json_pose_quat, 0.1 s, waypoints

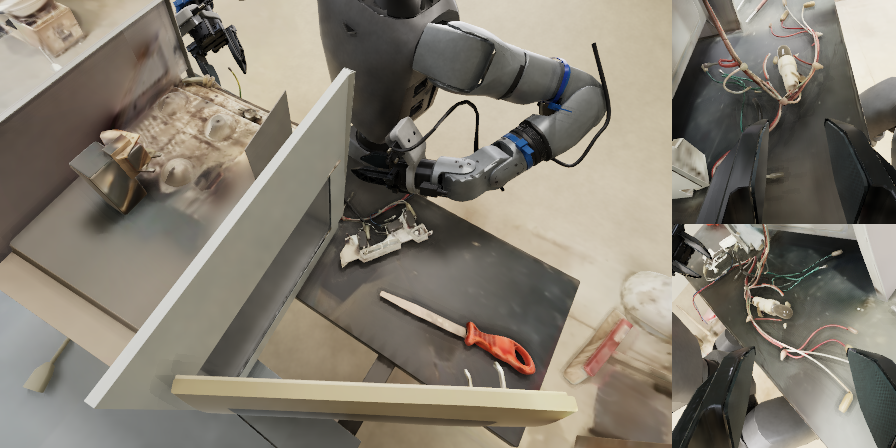R 166 -193 112, 19 86 -46, 77 -43 -47, 53. L 105 90 73, 33 -88 -35, -94 -28 -18, 31. Camera 392 333 581, -31 -33 -89, -74 68 1
{"right": {"position": [0.166, -0.193, 0.112], "rotation": [0.424, -0.790, -0.327, -0.298], "gripper": 0.053}, "left": {"position": [0.105, 0.090, 0.073], "rotation": [0.277, 0.627, -0.530, 0.499], "gripper": 0.031}}

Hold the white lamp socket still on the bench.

{"right": {"position": [0.160, -0.145, 0.092], "rotation": [0.573, -0.695, -0.381, -0.206], "gripper": 0.040}, "left": {"position": [0.132, 0.002, 0.050], "rotation": [0.289, 0.637, -0.524, 0.486], "gripper": 0.036}}
